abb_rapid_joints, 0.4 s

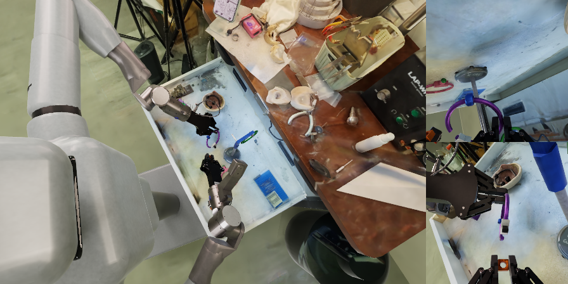R joints 5 29 -43 -107 46 43 16, 282 90 111, 10 86 -50, 71 -41 -57, 14. L joints -80 80 131 -127 130 -6 -18, 340 179 117, 62 -45 -64, 72 66 24, 6. Camera 244 -56 924, 8 23 -97, 94 -34 0
T_ROB_R: MoveAbsJ [5.3,29.1,-43.4,-107.3,46.2,43.0,15.7], vmax, fine, tool0;
T_ROB_R: g_MoveTo 13.6;
T_ROB_L: MoveAbsJ [-80.1,80.0,131.1,-126.7,130.4,-5.8,-18.0], vmax, fine, tool0;
T_ROB_L: g_MoveTo 6.2;

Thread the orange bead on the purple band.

T_ROB_R: MoveAbsJ [2.6,25.0,-40.0,-108.3,49.6,46.3,9.8], vmax, fine, tool0;
T_ROB_R: g_MoveTo 0.0;
T_ROB_L: g_MoveTo 0.0;
